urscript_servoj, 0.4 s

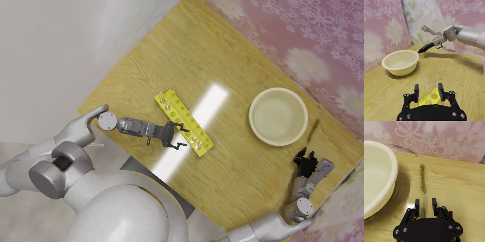R joints 0 11 23 -86 -9 28 39, 515 -376 49, 83 16 -54, 19 -98 0, 26. L joints 39 34 3 -131 -17 4 -40, 258 43 203, 45 -87 -19, -89 -46 0, 41. Camera 216 13 1214, 8 7 -99, 62 -79 0
servoj([0.0082, 0.1962, 0.4037, -1.5020, -0.1561, 0.4802, 0.6865]) # right
rq_move(161) # right
servoj([0.6847, 0.5964, 0.0490, -2.2806, -0.3006, 0.0625, -0.6980]) # left
rq_move(107) # left

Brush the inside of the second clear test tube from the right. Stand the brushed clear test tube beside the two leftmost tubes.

servoj([0.0297, 0.1953, 0.3937, -1.4658, -0.1594, 0.4604, 0.6753]) # right
rq_move(163) # right
servoj([0.6308, 0.5931, 0.0888, -2.2411, -0.2908, 0.0637, -0.7110]) # left
rq_move(111) # left
